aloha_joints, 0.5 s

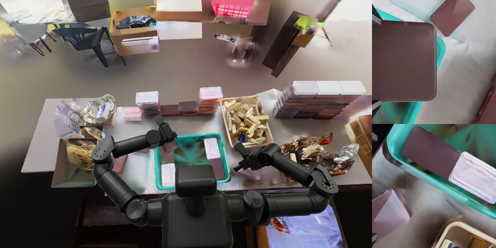R joints 117 -89 -98 -133 -100 61 -23, 272 -328 219, 17 10 -98, 54 -84 1, 107. L joints 95 134 81 -115 160 -8 82, 439 142 284, 17 9 -98, 45 -89 0, 90. Camera -41 34 1436, 46 -2 -89, -5 -100 -1
[1.659, 2.339, 1.422, -2.005, 2.793, -0.140, 1.430, 0.84, 2.046, -1.555, -1.713, -2.316, -1.739, 1.061, -0.400, 1.00]

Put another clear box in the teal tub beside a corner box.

[1.656, 2.340, 1.420, -2.004, 2.793, -0.141, 1.429, 0.70, 2.048, -1.545, -1.682, -2.287, -1.613, 1.006, -0.294, 1.00]
